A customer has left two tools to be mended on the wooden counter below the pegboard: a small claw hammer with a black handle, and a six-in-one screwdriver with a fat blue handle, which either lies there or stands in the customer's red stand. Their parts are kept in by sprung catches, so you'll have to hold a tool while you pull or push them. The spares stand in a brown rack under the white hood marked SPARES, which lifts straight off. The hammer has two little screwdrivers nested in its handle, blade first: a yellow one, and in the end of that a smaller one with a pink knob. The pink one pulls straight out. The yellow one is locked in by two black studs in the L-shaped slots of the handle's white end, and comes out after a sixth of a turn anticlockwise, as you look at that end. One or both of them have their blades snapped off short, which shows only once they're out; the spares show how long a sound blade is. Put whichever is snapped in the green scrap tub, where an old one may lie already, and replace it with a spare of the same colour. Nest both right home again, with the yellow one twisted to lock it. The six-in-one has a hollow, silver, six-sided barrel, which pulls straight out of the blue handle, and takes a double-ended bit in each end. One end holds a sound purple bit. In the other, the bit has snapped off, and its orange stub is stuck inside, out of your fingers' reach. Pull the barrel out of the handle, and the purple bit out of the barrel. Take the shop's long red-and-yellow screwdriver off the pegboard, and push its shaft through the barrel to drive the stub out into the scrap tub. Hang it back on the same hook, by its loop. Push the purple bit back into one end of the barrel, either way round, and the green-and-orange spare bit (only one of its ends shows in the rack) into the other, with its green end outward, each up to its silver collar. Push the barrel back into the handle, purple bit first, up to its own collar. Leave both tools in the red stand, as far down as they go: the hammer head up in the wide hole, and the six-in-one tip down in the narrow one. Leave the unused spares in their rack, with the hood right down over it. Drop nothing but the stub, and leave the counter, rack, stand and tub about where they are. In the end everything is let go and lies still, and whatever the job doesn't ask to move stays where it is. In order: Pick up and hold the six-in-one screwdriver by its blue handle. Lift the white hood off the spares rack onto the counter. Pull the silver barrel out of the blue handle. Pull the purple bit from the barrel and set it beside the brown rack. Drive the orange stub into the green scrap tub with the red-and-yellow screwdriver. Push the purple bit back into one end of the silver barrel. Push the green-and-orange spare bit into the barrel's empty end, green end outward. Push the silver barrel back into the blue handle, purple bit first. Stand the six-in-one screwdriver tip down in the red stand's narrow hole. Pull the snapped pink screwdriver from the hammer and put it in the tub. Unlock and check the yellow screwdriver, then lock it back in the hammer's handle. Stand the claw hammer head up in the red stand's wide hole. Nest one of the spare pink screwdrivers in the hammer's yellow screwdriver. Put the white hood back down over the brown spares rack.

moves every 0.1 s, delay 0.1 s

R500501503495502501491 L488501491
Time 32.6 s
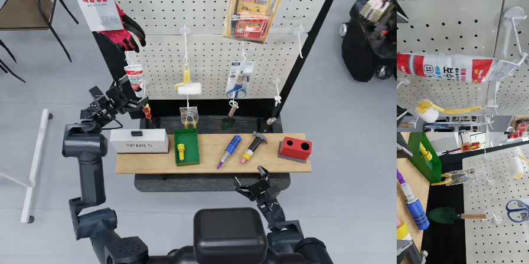C563 R538763342456505590589512544107e573751208 L448695399577496564564510424107e410733286

R500501505491503503491 L477501481
R499496507491503504493e513503508 L470502477
R500497505495502502500e523502508 L481502486
R498497504495501501495 L482505486499498500500
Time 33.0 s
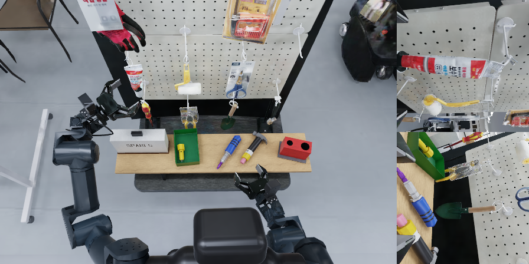C563 R538764344459514590590520537098e574751209 L440695392577495564564511424107e406734280

R498500505491503503500 L478507479498498500500
R499497507491504504500e509505514 L472509476498497501500
R500496505495503502500e520502512 L483506486
R498498506492502502495 L493516489496492501494
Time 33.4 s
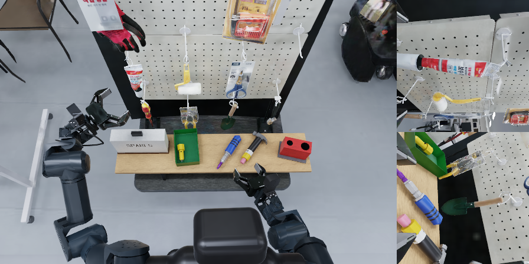C563 R538765346463523590591528531094e578753213 L433697385575497566566510425107e403735273

R497501508486504505500 L496528486492487502494
R501495512486506505488e492512529 L499534484491486502485
R501496512486506504490e493512534 L501533486491485502488
R502497512486505503489 L502533486491485503481
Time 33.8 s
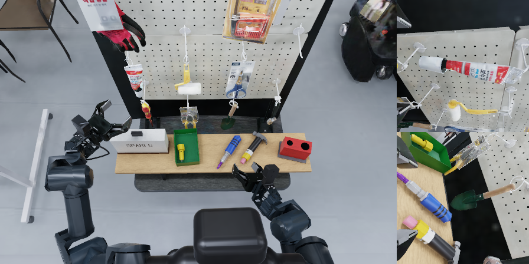C563 R537766348467540585591539517084e576757223 L430708380561506579579504439095e404741262

R501497512486506505494 L502532486491485503487
R502497513486507505492e487507541 L502532487491485502486
R502499513485506505495e503504542 L503531487491485502492
R503502513485506504488 L503531486491485502492
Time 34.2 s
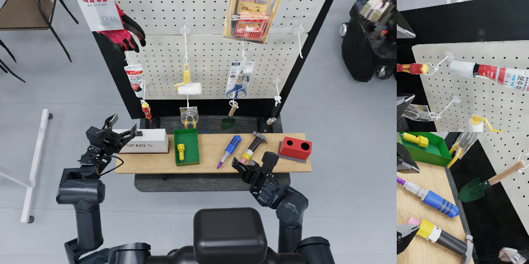C563 R537766352470557576588547499074e568760238 L430722376540520589591500459076e410747255

R502502512485506505490 L504531486492485502500
R500502511484505506489e504498535 L504532487491485502500
R501502512484506505494e506496534 L505532487491485502500
R499502512484506504500 L504530488492485502500
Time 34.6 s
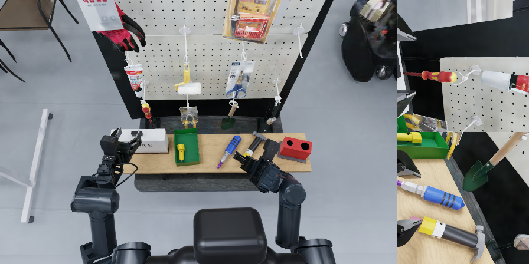C563 R538767356472572563584551480061e569760254 L429735370516533593599499483070e420753252

R497502512484505504500 L505531487491486501500
R496502514484505502500e531489534 L505518492495493500500
R495503516484505499500e573477540 L505504498e496499498
R495506516484503494500 Le488496498
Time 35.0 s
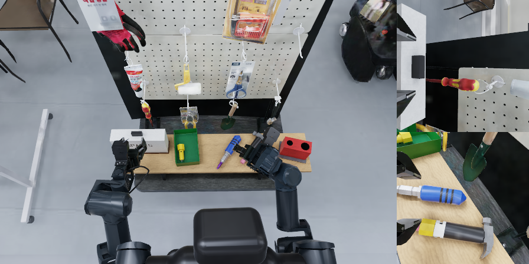C563 R537768361473584546578548460059e576756268 L431744367502542591600500498070e429757251

R493506516484502491500 L497502500
R493505517486502490500e537446558
R497504516490501489500
R497503513492500491500 Le490496499
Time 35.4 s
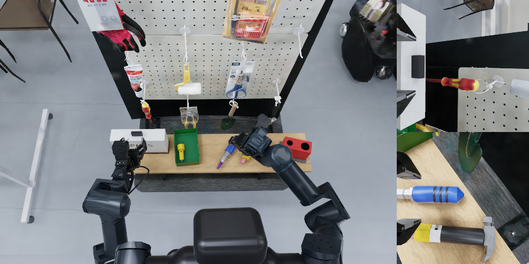C563 R534770367484595527580529448059e598738289 L431744367502542591600500498070e426756250

R498502508496500495500 Le488495498
R500501507497501496500 L498502499
R499502506495501496500e499481517
R499500508496500496500
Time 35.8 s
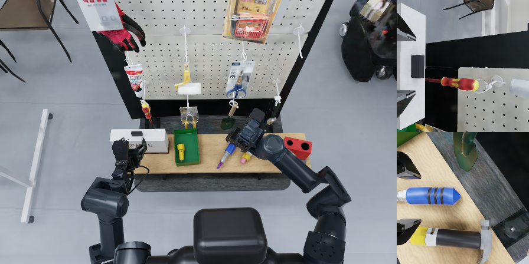C563 R533771370491598520582519446059e597729299 L431744367502542591600500498070e423755249

R499501508496500496500 Le491496498
R497502506495501496500e493481516 Le489495498
R498501507496501496500 L498502500
R500500505498500497500
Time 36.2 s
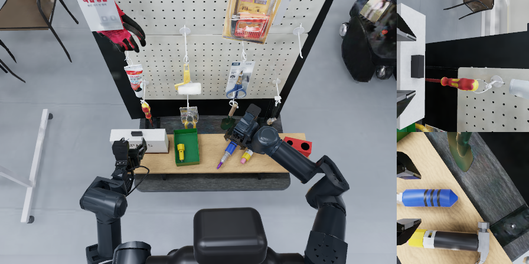C563 R532772373496599513582511444059e595722305 L431744367502542591600500498070e421754249

hold
hold
hold
hold
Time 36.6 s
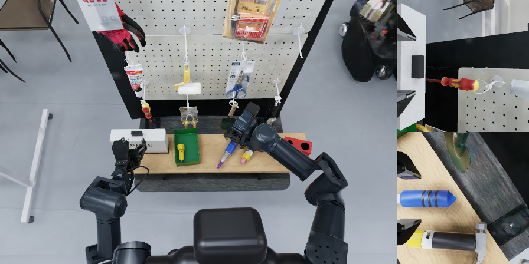C563 R532772374498599512582508444059e594721306 L431744367502542591600500498070e421754249

R499511501 L501505508
R498521502 L501509515
R499524500 L502510517
R500514499e504492503 L501505510
R500511499e505488504 L501504508
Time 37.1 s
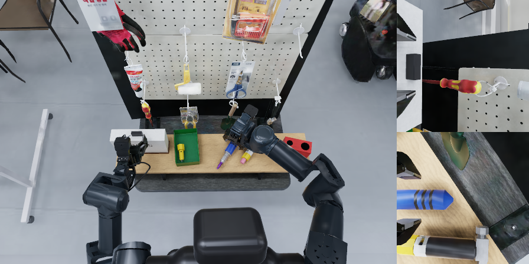C563 R531778374498599512582509444059e592721306 L431748372502542591600500498070e420753251

R502509502 L500503509
R500511500 L501504509
R500509501 L501502507
R500509500e502494503 L501502506
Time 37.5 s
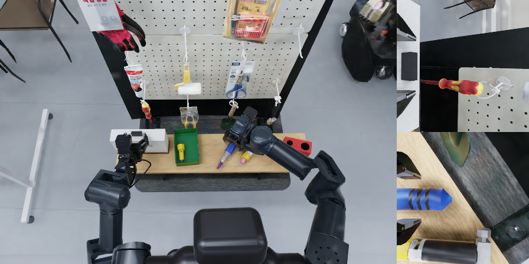C563 R531782375498599512582508444059e593719308 L431750375502542591600500498070e420753252

R499509499e502492503 L500502507
R502507501 L500502507
R501507501 L501502506
R500505501500500500460 L501500504500500500460
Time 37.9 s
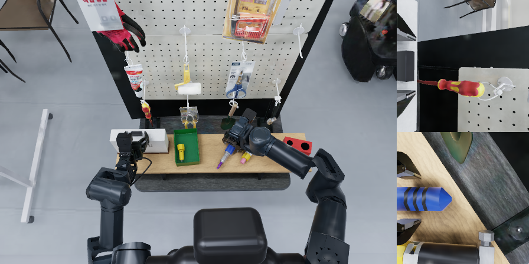C563 R531785375498599512582508444059e593717308 L431751377502542591600500498070e420753254

R499503499500500501460 L500499502499500500460
R500501499500500501460e502497501 L500498501500500500460
R500501499500500500467e502497501 L500499500500500500460
R500501499500500499467 L500499500500500500460
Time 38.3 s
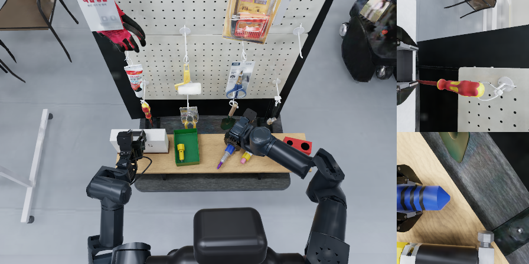C563 R531786375497599512582509443035e593717309 L431751378502543590600500498044e420753255

R500501499500500500467 L500499500500500500460
hold
hold
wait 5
R503478494 L500484500
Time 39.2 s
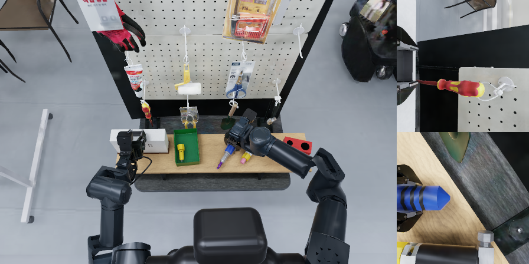C563 R531786375497599512582509443035e594716309 L431751378502543590600500498044e420753256

R506456489 L500468500
R504451495508496502490 L499451503
R502460496514492503490 L498445503
R503475494512492502490e525483492 L498447503
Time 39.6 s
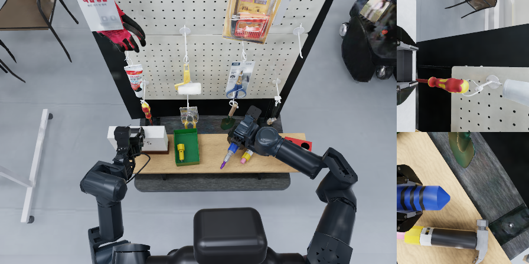C563 R534772371496598518584512447035e601713306 L432740377502545589600500497044e421751264

R501482496510493502490e519482494 L499452503e489481533
R502485498509494501490 L499457503e473474525
R502484498510493501490 L507470498500504500490e474478515
R502483497512492501490 L521480494500510500490
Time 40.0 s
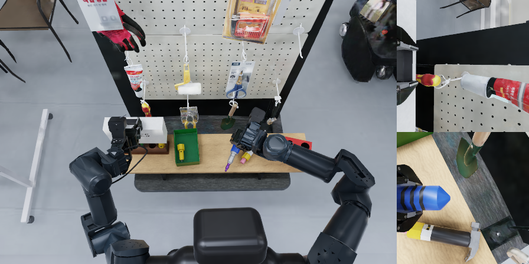C563 R535766369491595531589521459035e610708303 L433723377504543590600500496044e418745277

R502486497509494501490 L522491494500509501490
R501487496508494502490 L523495493501509501490e483492494
R501485497510494502490 L530499490501512500490e478491489
R502487497508495501490 L528504489499511501490
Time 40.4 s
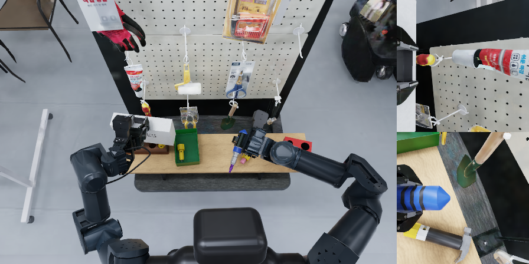C563 R536761368486589543592528471035e616706298 L444718374518542589598499481044e413741278

R501487497508494502490 L528504490499511501490
R502485498510493502490 L532501490500513500490e482489494
R502486497509494501490 L528499491501511500490e477486492
R501486496509494501490 L527504489500511502490
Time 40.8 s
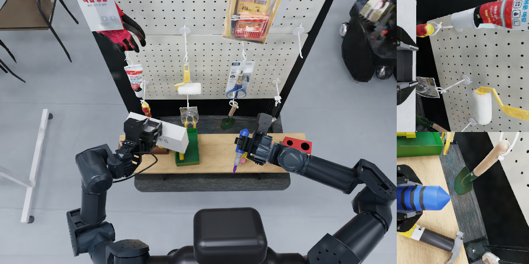C563 R537756367481584551593533482035e621705294 L455718370532542585594499465044e408738276

R502485497510494502490 L532504488500513501490
R502486497509495502490 L529501490500512500490e486487499
R501486497509494501490 L528501492500511500490e483483500
R501485497509493502490 L531505492500512501490
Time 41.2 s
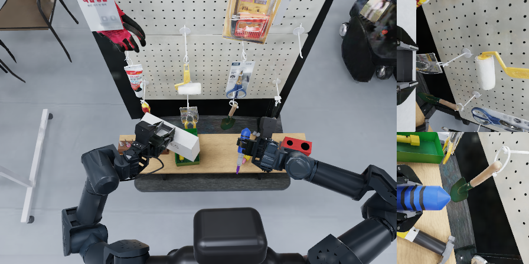C563 R538751365473575561593536496035e626703288 L469719366547543577585499448044e403734275

R503486497509494502490 L532505492500511501490
R503487497509495501490 L532505493501511500490
R502486496509494501490 L534506494501512500490e499494508
R502486497509494502490 L535507493500512500490e500493509
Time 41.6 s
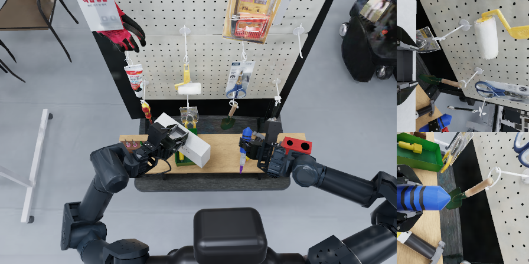C563 R539746363466566567592538510035e631701282 L482722363560543568575500434044e403732278

R502486497509495502490 L533510496500511501490
R502486497509494501490 L534511497500511500490
R502486497509494501490 L535511496500512499490
R503486497509495502490 L534511497500511500490
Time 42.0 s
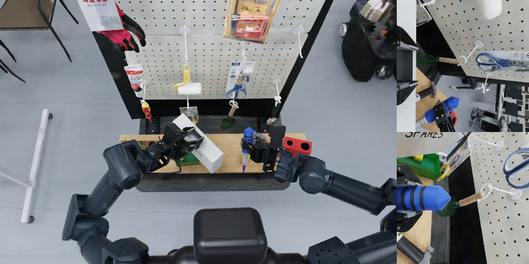C563 R540741361458556571590537523035e634698276 L496726361570543557563500422044e405731282

R502486497509494502490 L534512497500511500490
R503487497509494501490 L535511497500511499490
R503487497509494501490 L530518497500509500490
R502487496509494502490 L527524497500508500490
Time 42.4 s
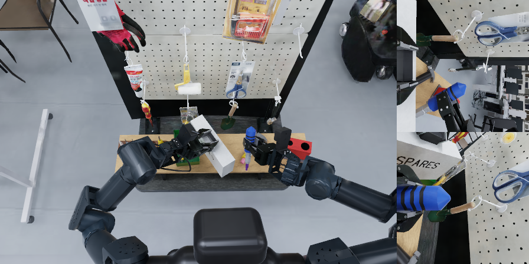C563 R541736360450546574586535537035e637696270 L510731360578543545550500413044e409732287

R503487496509495502490 L523527497499508500490
R503487496509495502490 L513531498499504500490
R502487497509494502490 L504534500
R503487497509494501490 L501539498
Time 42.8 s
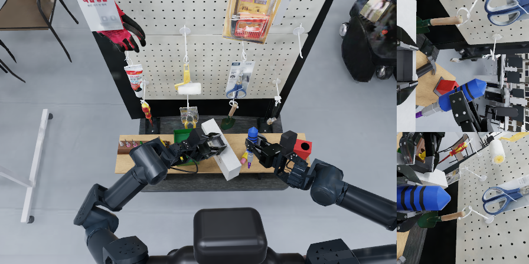C563 R542731358442534574581532549035e639694264 L517742359582542539543501410044e411734287

R504485496511494501490 L500528498
R504482495513492502490 L500516498
R504482494513491503490 L500508500
R507482496513492502490 L499508500
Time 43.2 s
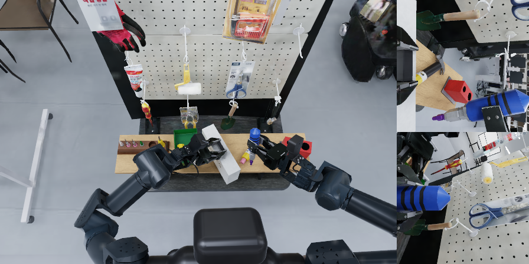C563 R542724355433520571574524563035e640692259 L518751359582543539543500410044e411736284

R506483496513492502490 L499505500500501500523
R506482496513492502490 L500502500500501500523
R505485497511494502490 L486498494500499500520
R503487499510495502490 L472495488501499500506
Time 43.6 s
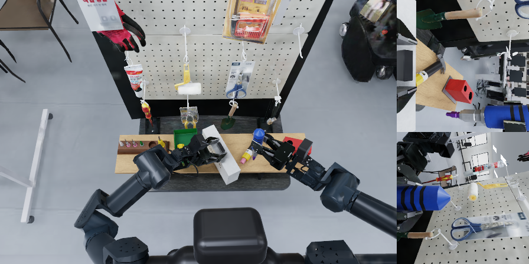C563 R544717352423505564564513576035e641691256 L517752358582542538542500409062e410736282

R501488498509494502490 L466494487
R487487499509494502490 L469496487503494497495
R473486501510494501490 L472498489505489493495
R477489500507495501490 L482504489502493495500
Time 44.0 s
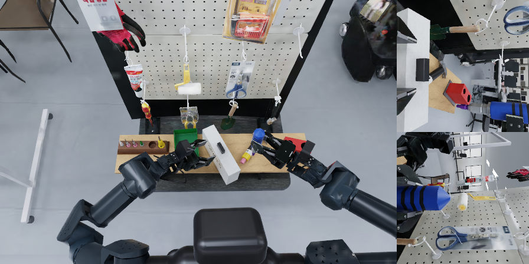C563 R540713351418496557557504582035e640693259 L505748354581537546549503413063e400733272

R478492504504499501490 L487505492502494496493
R471494506 L487500494504491495494e494504473
R463494504 L486504492503491495500
R479493502e493514513 L492503494502495497500
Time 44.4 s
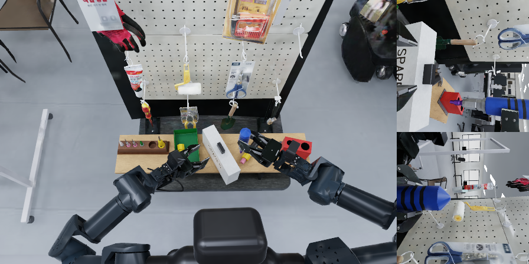C563 R529713352417493555555501583035e637699267 L499748352577528557559503419056e396733261

R478494502e492515513 L491504495502495497492
R471497505 L488500495504492495492
R463497503 L486504492504491495495
R480495504 L492504494502495497500
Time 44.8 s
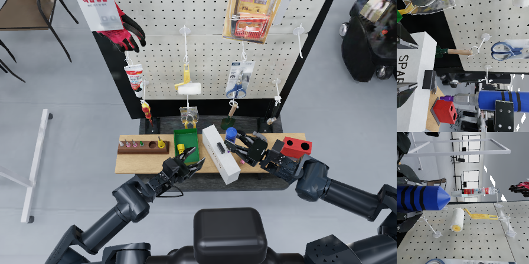C563 R517713353417493555555501584035e633705275 L495747350572519566567504426049e395733253

R480496504 L491505494501495497500
R471499506 L487500495504492495500
R463498504 L487503492504491494500
R480497504 L492505495501495497500
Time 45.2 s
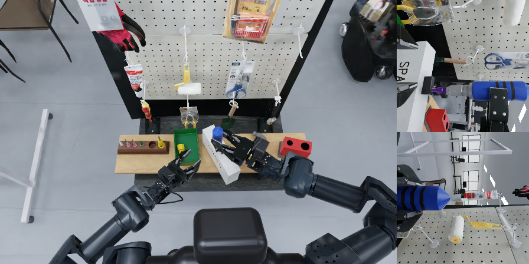C563 R506713354417493555555501584035e627710282 L490746348566510574574503433049e394734246

R483505503 L491506495501495497500
R478515504 L487501496504492495500
R474520502e479524511 L487504494503492494500
R485512503e486517505 L492504495501495497500
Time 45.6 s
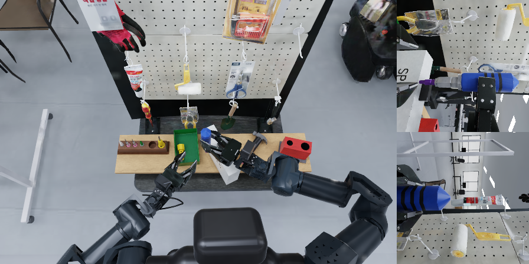C563 R497717355416492554554500584035e621715288 L486746346559502580580501441049e395734240

R492509503 L497505498
R493510503 L500502499
R493513502
R494510502
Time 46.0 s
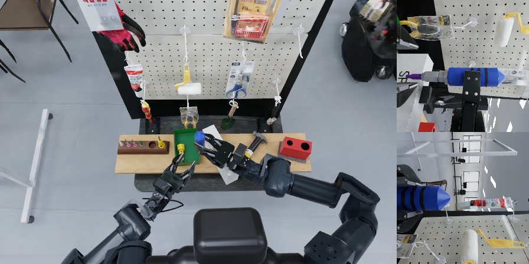C563 R492723355416493554554500584035e616721290 L485747346557500582582500443049e396735238

R495507502
R496505501
R497504502
R497504502
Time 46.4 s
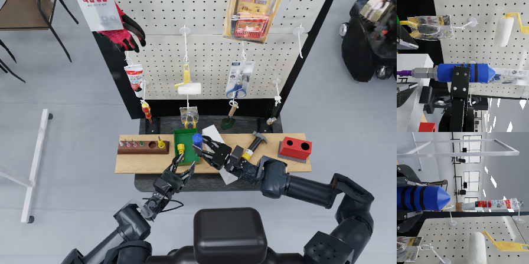C563 R491727355416493554554500584035e614723290 L485747346557500582582500443049e396735238

R497504501
R497504501
R498501501
R499498501
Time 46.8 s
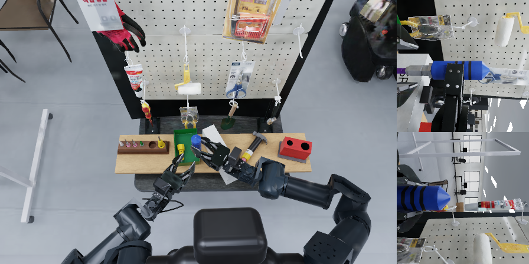C563 R489730355416493554555500584035e613724290 L485747346557501582582500443049e396735238

R500496501
R500496502
R500497502
R500497501
R500497501
R500497501
R500497501
R500497501
R500497501
R500497501
R500498501
R500498501
hold
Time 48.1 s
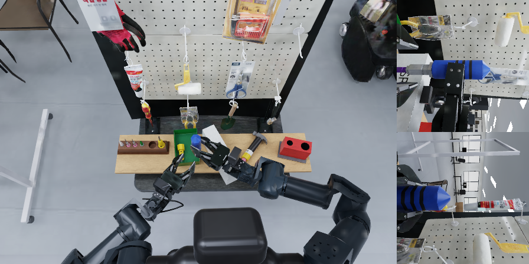C563 R489729355417492554555500584035e613725290 L485747346557501582582500443049e396735238

hold
L506501507
L512501513
L513498514
L508497509
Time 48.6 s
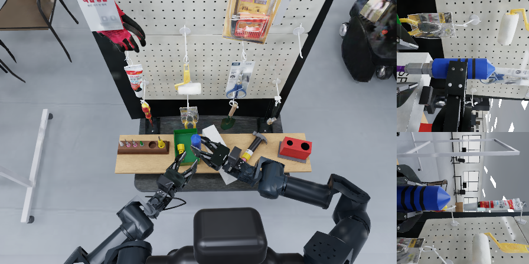C563 R489729355417492554555500584035e613725290 L488748349557501582582500443049e399738240

L506498507
L506499508
L507499508
L506499507500500499500
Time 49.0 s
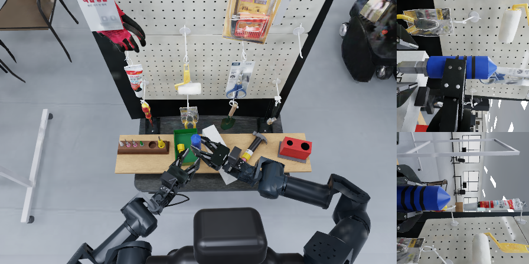C563 R489729355417492555555500584035e613725290 L490748352557501582582500443049e402741243

L506499506
L505499506
L505499506
L504499504
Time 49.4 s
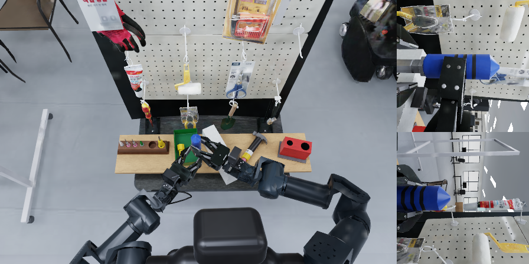C563 R489729355417492555555500584035e613725290 L492748354557501582582499443049e404743244

L502499502500500500460
L501499501500500500460
L500498501500500499464
L500497501501500499481
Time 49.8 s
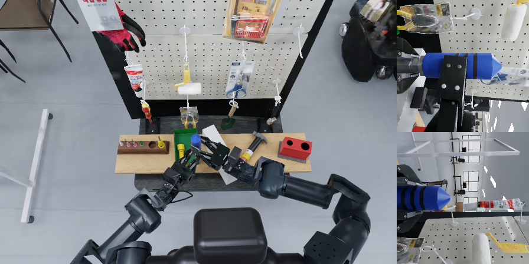C563 R489729355417492555555500584035e613725290 L493748354557501582582499443020e405744245

L500498501501500500480
L500498501500500500480
hold
hold
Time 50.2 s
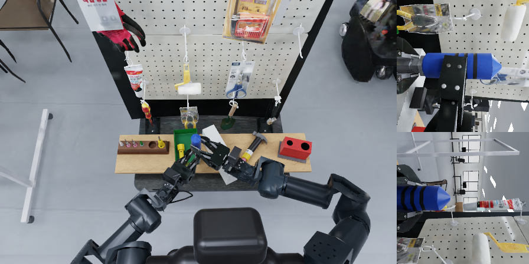C563 R489729356417492555555500584035e613724290 L493748355556501583583499444020e405744245

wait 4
R500495500 L500505500
R500489500 L500512500
R500484500 L500523500
R500480500 L500533499
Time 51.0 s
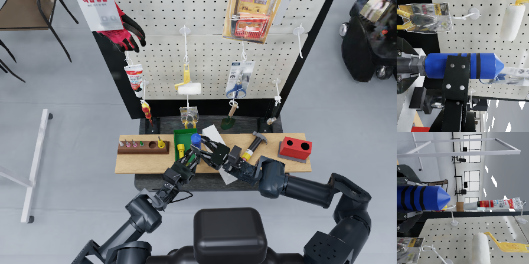C563 R489728356417493555555501584035e613724291 L493748355557499582582499443020e405744245

R500483500 L493518500499508500490
R500484500 L486501500500516500490
R515491499501501500490 L480492505502513502490
R530499499501504500490 L484494504501511502490
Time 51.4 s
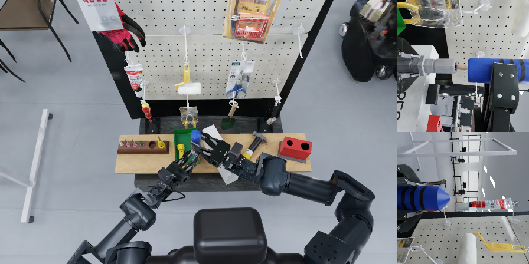C563 R490721355417492555555500584035e615721291 L490755354568500573573499432020e402742246

R536504499500505500490 L487495503500511501490
R522503497 L490497504501506501490
R523503497500503500490e513499482 L491495503501505500490
R530503497500505500490e516497477 L491492500500507500490
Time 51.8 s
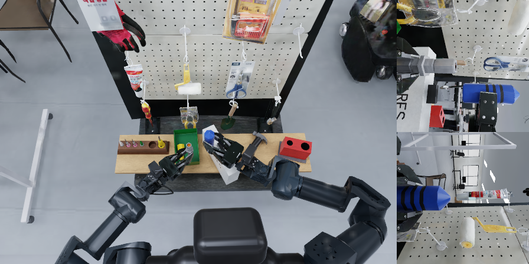C563 R502721355420492559559500581035e622718284 L486752355578500563563500422020e398737249

R536504498500505500490 L487489503501507501490
R523502497 L492493502501505501490
R523503498500503500490 L493492503
R530503497500504501490 L494487501
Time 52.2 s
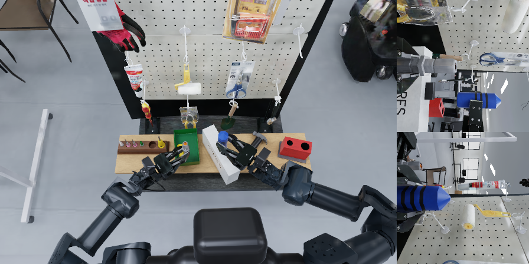C563 R514722355423491564564500577035e629715276 L483749355583500556556500417020e395734251

R536505498500505500490 L494483500
R522504497500503500490 L496490499
R522503497500503500490 L499498499511500508490
R530504497500504500490 L500502499523500515490
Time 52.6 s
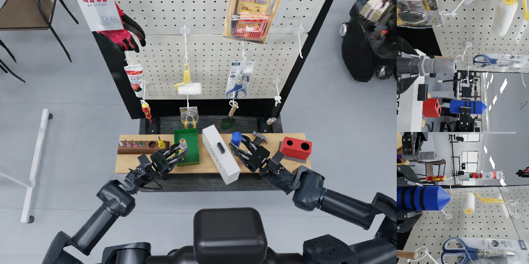C563 R526723354427491568568500573035e634710269 L481743356583500556556506417020e392731252

R536506498499505499490 L500502500526500517490
R523506498499503500490 L499503501516499511490
R523506498500503500490 L499501501517500511490
R530509497500504500490 L500502500524500516490
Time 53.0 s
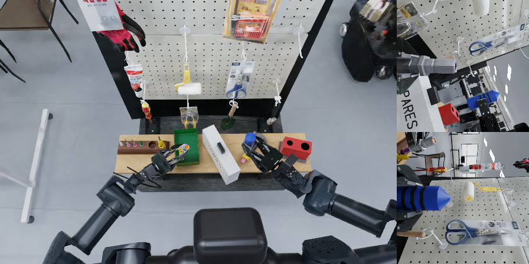C563 R538724354431490572572500569035e637705263 L481743355583500556551543425020e393731252

R537511498499506499490 L500501501526500517490
R523509498499504499490 L500501500516500511490
R515519499 L499501501517500511490e503504500
R515529499499502500490 L499501500526500517490e503503501
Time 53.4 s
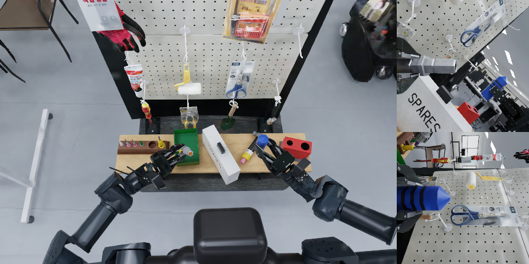C563 R549727353435490576576499565035e639701259 L481744355583500556537574444020e393731253

R517537499498503500490 L498501502528499518490
R510523499 L499500501515500510490
R504526500 L499499501515500510490
R500531500 L499501501524500515490
